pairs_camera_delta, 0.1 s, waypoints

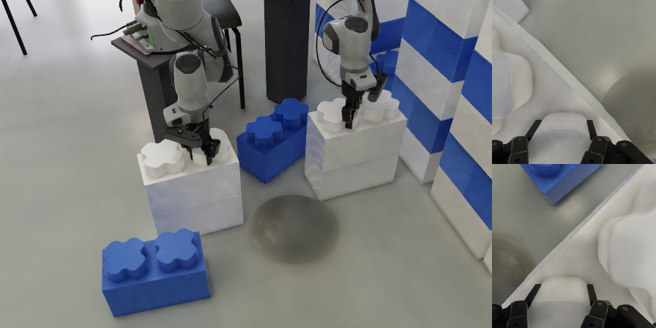R -140 -16 1544, 3 72 69, -89 -29 34, 55. L 352 -144 1642, 10 74 66, -46 63 -63, 55. Camera 1367, -5 -72 -69

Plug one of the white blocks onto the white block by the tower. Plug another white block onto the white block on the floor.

R: position x=+0 y=-1 z=-1 rotation rx=+0.2 ry=+0.4 rz=+0.1 grip=+33 | L: position x=-1 y=-1 z=+0 rotation rx=+0.1 ry=+0.3 rz=+0.2 grip=+33
